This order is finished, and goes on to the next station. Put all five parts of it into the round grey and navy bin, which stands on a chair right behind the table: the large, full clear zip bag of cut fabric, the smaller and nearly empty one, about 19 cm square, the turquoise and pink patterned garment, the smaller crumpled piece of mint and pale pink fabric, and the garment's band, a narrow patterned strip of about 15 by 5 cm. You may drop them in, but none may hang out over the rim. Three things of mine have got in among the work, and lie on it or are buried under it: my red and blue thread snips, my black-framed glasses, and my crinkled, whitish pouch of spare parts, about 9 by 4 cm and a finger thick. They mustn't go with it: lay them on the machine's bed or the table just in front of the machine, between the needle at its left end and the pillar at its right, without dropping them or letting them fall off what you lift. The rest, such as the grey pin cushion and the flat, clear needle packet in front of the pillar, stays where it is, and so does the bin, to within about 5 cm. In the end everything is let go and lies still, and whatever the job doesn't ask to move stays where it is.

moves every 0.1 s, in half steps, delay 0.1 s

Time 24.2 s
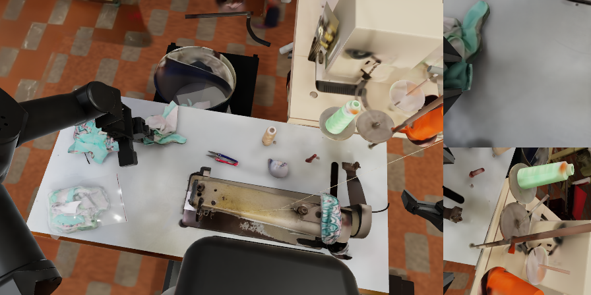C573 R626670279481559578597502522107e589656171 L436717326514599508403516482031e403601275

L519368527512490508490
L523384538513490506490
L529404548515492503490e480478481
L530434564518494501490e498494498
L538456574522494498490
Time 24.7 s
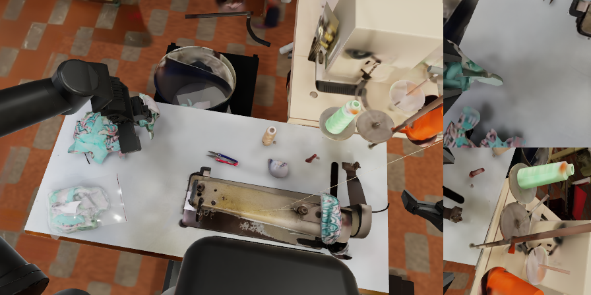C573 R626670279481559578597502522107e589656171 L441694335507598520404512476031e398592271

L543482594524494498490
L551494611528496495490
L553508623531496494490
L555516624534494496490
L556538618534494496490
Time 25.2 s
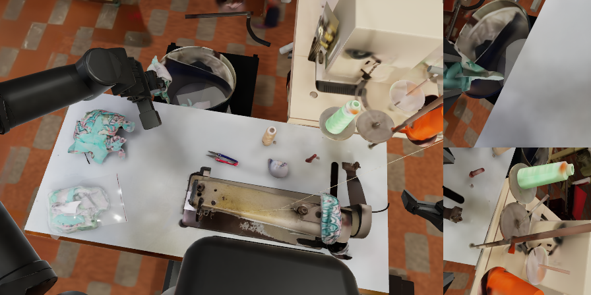C573 R626670279481559578597502522107e589656171 L450692360508590542405520475031e407595278

L554558608534494496490
L542578586530494497490e585594521
L536588567528494495490e589604508
L526586542519494494490
L521576527514496498490
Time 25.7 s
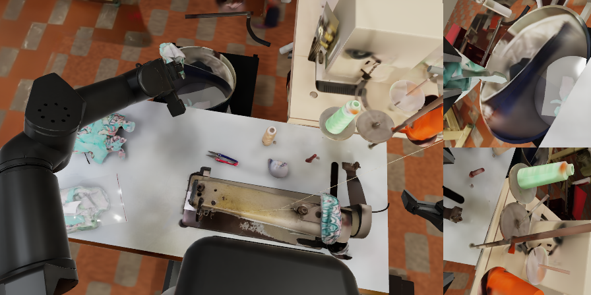C573 R626670279481559578597502522107e589656171 L461709385509573567408531478031e428614284

L513548518510498498490
L508530511508498499490
L503512508
L503502504
L503496504
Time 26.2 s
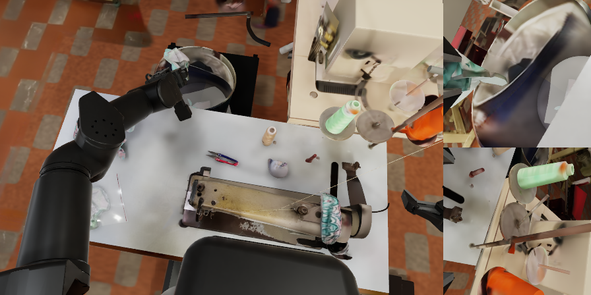C573 R626670279481559578597502522107e589656171 L462717387508570571408533479031e439624283

L503494504
L503494504
L503494504
L499494504
L498496502
hold
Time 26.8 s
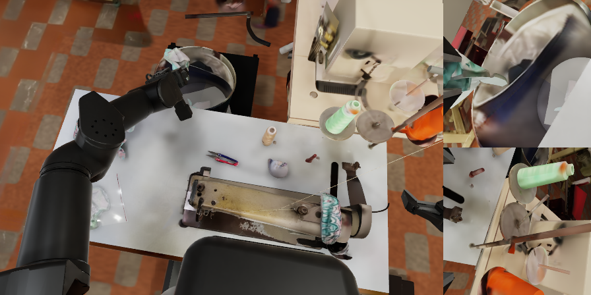C573 R626670279481559578597502522107e589656171 L462716388508569572408533479031e439624283

hold
hold
hold
L500500500500500500535
L500500500500500500535
L500500500500500500530
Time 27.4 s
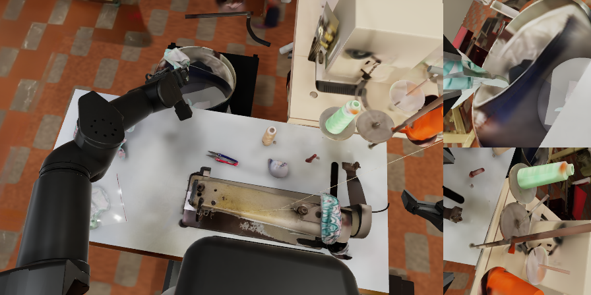C573 R626670279481559578597502522107e589656171 L463716388509569572408533479044e439624283

L500500500500500500511
hold
hold
hold
hold
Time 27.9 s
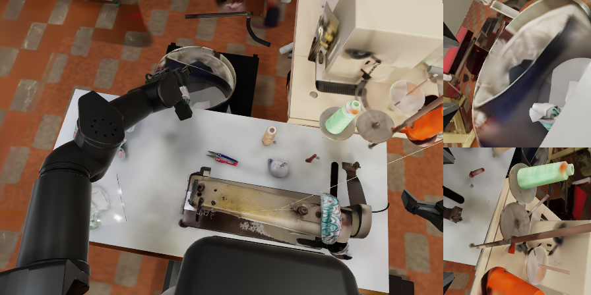C573 R626670279481559578597502522107e589656171 L463716388509569572408533479064e439624283

hold
hold
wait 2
L494498489496502503493
L488496478495504505493
L467490453490508510494
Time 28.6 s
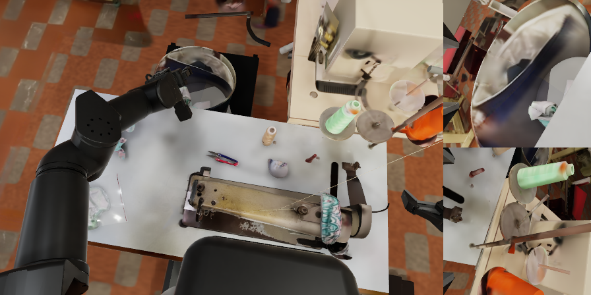C573 R626670279481559578597502522107e589656171 L462716385508571570407532479059e433621283

L453486429484512513500
L437480410479516518500
L433476398477518520500
L430474395477520520500
L430474395475520519500
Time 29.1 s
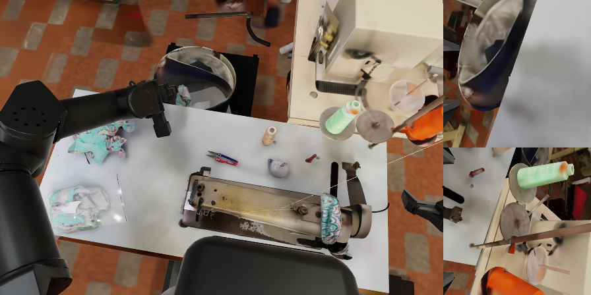C573 R626670279481559578597502522107e589656171 L448713361505584554401513490057e413607279

L429474397475518521500
L431474399477518520500e433460455
L427480397477520520500e439470452
L423484400475518519500
L416492405475518521500
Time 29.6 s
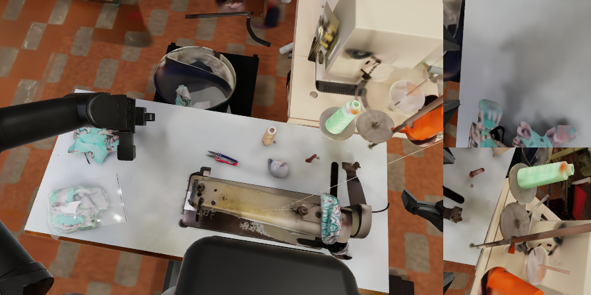C573 R626670279481559578597502522107e589656171 L430709334497594533400494507057e397597270

L411498410476520523500
L403508414476520523500
L401514422475518521500
L407520435477516518500
L413524449481514518500e492512489
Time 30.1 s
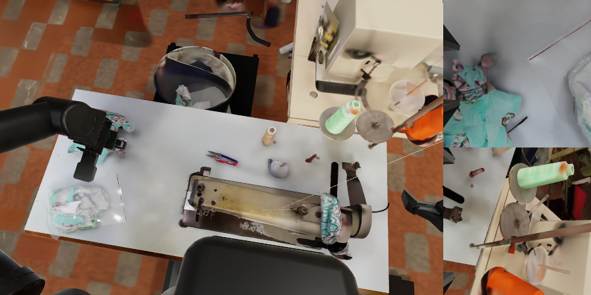C573 R626670279481559578597502522107e589656171 L407711313483598514406480527057e391593264

L439518464486510513500e495514493
L462516472491504506500
L484508489
L491504494
L495502497
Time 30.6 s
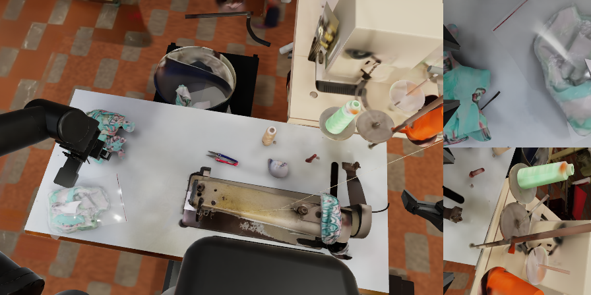C573 R626670279481559578597502522107e589656171 L398714308478597509409476533057e390595263

L497502496
L497502496
L497502496
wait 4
L496510501506502499500
L492518501511506496500
L489546496519508491500
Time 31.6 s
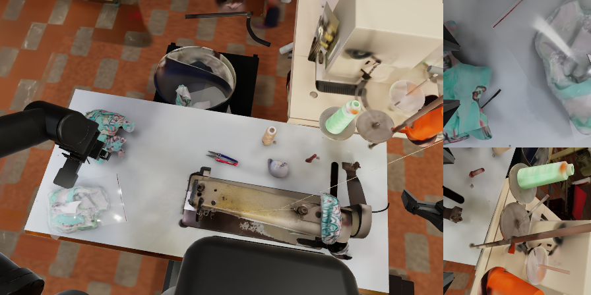C573 R626670279481559578597502522107e589656171 L397716309479597513409475534057e389596261

L487566494525508489500
L491564483513504494500
L496552480
L501536496
L502528498
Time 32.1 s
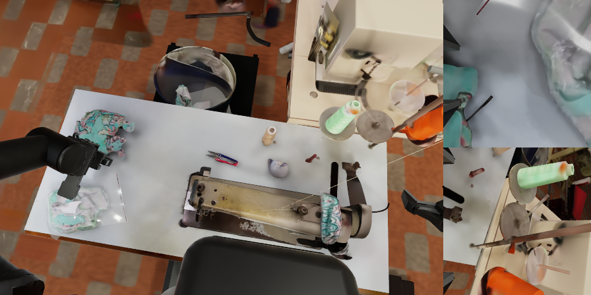C573 R626670279481559578597502522107e589656171 L395728309484595525409476534057e387601258

L504516499
L504506499
hold
L502500502
L502500502
